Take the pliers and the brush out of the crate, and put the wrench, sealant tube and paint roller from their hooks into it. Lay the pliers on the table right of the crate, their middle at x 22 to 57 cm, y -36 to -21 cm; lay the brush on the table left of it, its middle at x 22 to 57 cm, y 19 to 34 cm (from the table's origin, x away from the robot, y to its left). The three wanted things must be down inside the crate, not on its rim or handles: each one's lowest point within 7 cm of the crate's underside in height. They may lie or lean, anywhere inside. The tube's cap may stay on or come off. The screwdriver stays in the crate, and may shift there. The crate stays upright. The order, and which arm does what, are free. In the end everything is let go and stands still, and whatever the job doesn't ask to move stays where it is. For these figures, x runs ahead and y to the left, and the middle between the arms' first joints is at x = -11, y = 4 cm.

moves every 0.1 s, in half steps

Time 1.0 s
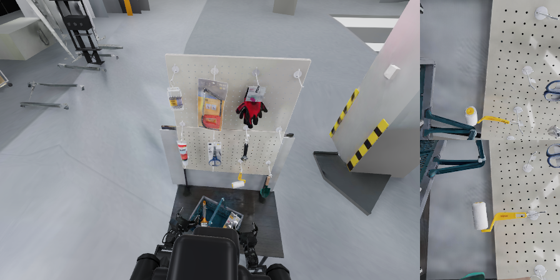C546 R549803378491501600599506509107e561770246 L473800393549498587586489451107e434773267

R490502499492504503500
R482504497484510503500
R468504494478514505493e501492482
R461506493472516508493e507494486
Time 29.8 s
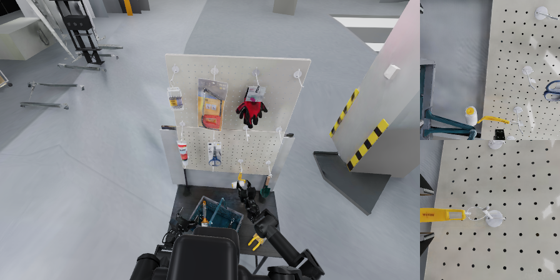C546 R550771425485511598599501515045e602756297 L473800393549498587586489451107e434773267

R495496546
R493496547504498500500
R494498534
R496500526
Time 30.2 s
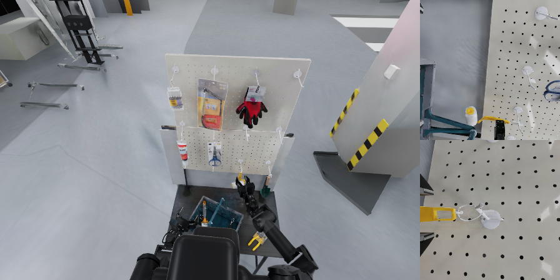C546 R549771434483509598599500517045e598757303 L473800393549498587586489451107e434773267

R493498522
R493498520
R495498516
R495498516
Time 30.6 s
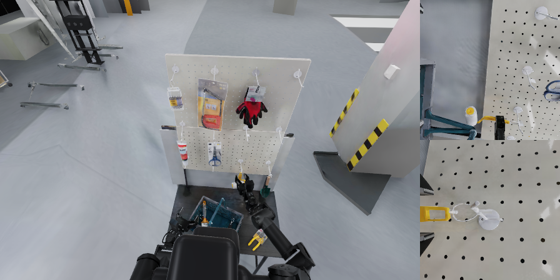C546 R548771437483509598599500517045e596757306 L473800393549498587586489451107e434773267

R495500516e483506509
R495500514
R497500510
R498500506
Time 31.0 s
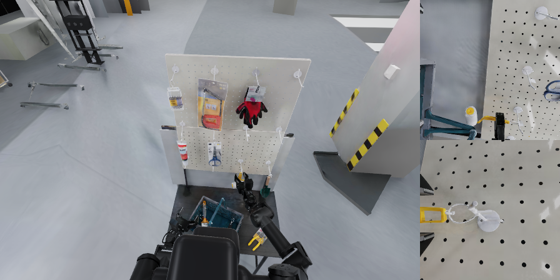C546 R548771440483509598599500517045e593757308 L473800393549498587586489451107e434773267

R498498502
hold
hold
R500500502500500500495
R502500502500500500495
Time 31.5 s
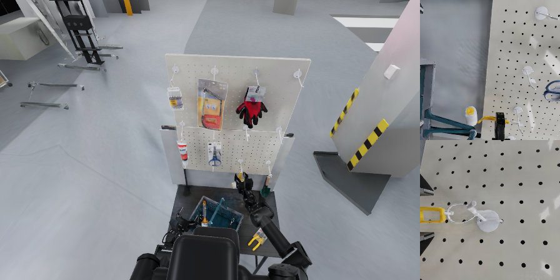C546 R548771440483509598599500517044e593757308 L473800393549498587586489451107e434773267

R502498502500500500460
R502498500500500500460
R500498500500500500470
R500498500500500500481
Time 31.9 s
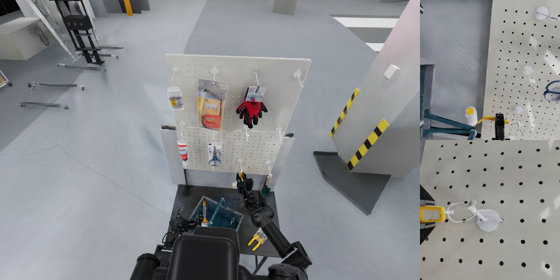C546 R548771440483509598599500517020e593757308 L473800393549498587586489451107e434773267

R500500500500500500480
R500500500500500500480
R499490492
R499480484
R500482468
R501492454
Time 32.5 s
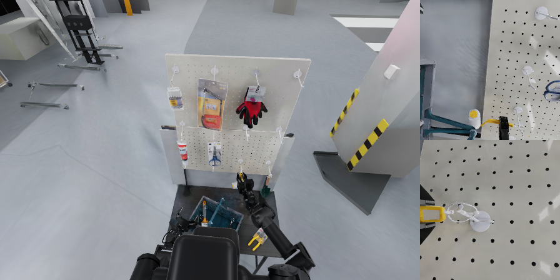C546 R548767436483508598599500517020e596757306 L473800393549498587586489451107e434773267

R500500468
R500498472
R500492470
R500494470
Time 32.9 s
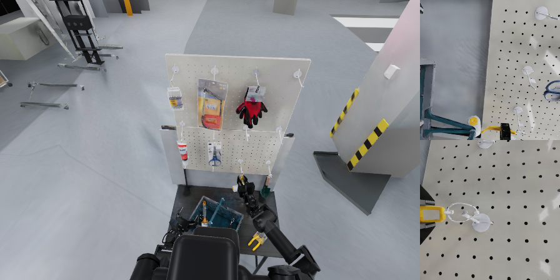C546 R548766430483508598599500517020e600756301 L473800393549498587586489451107e434773267

R498496476
R501498480
R501500482
R501502482
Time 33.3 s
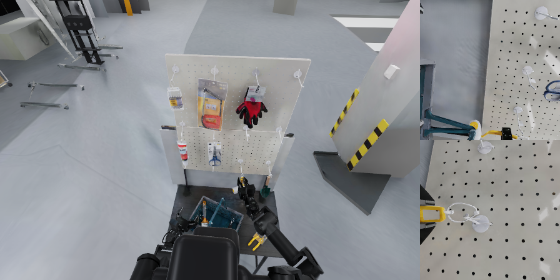C546 R547765427483508598599500517020e602756299 L473800393549498587586489451107e434773267

R499500482
R501500482
R501500486
R501502492
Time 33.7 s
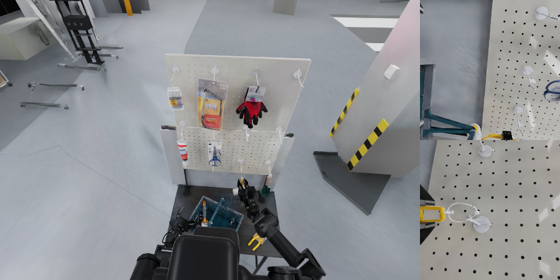C546 R547765424483508598599500517020e603756297 L473800393549498587586489451107e434773267

R500502496
hold
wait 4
R493514484494506500490
R486528469486512501490
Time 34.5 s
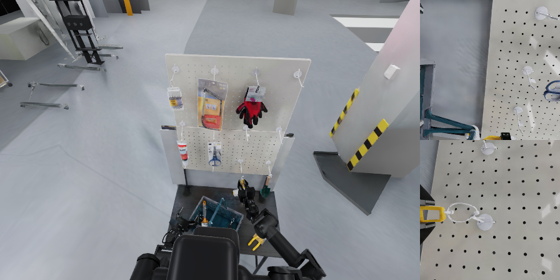C546 R548767422487512598599500513020e603756296 L473800393549498587586489451107e434773267

R473540454478516503490
R468544448476518504490
R471530462482510503490
R473532462482510503490
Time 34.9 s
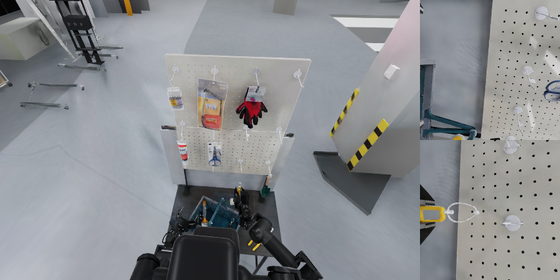C546 R544774413498526597600503501020e600759294 L473800393549498587586489451107e434773267

R477538453478518503490
R473532460482512503490
R471534462482512503490
R477542455478518503490
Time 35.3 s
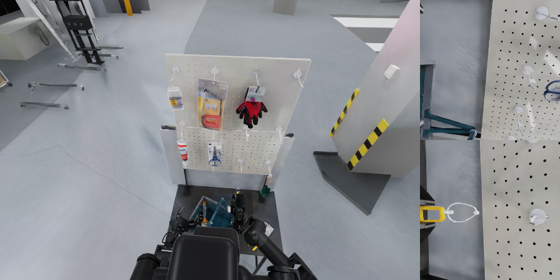C546 R540782405509540591599503489020e594763292 L473800393549498587586489451107e434773267

R473534462482512503490
R476538464482512503490
R477548459478516503490
R478544465480512503490
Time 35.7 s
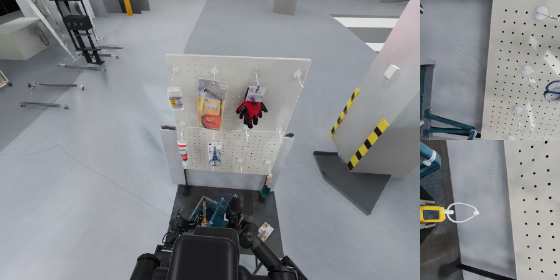C546 R536790397517552584598503478020e587767291 L473800393549498587586489451107e434773267

R482546467480512503490e453522483
R484556463478516503490e445524480
R484552467480514505490
R488554473480512503490
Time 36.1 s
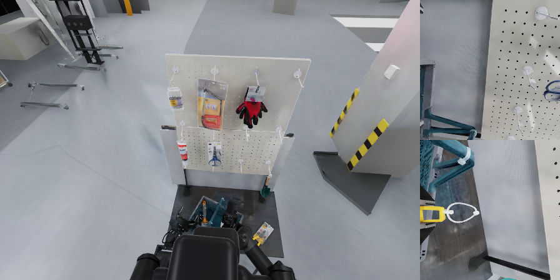C546 R533799390524563574595501468020e578771288 L473800393549498587586489451107e434773267

R492562474478514503490
R490564475480514503490
R492566476480514503490
R493568478478514505490
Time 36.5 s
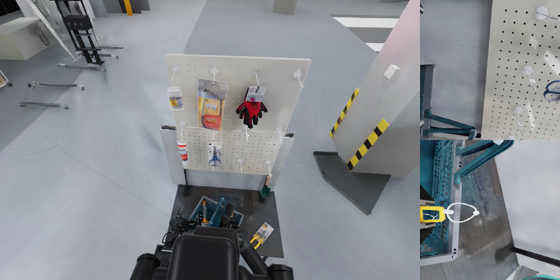C546 R532810386529572563592498460020e572773287 L473800393549498587586489451107e434773267

R495566480478514505490
R497536490488508503490
R496530496488506503490
R494534498484506505490
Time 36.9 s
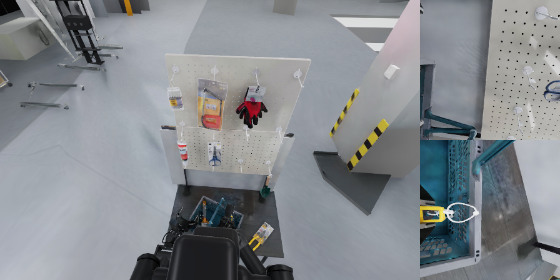C546 R531821383530581550589495454020e567773288 L473800393549498587586489451107e434773267

R494534500484506505490
R496524504488506503490
R496518502492504503490e504494524
R494514504492502503490e510492525
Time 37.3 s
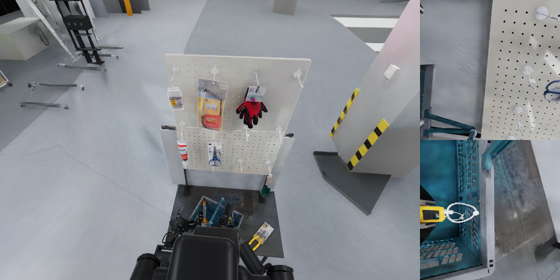C546 R530827382529586542587494452020e565773291 L473800393549498587586489451107e434773267

R500512506494502500490
R497512508494502500490
R494512504492502503490
R494510506492502503490e504492524
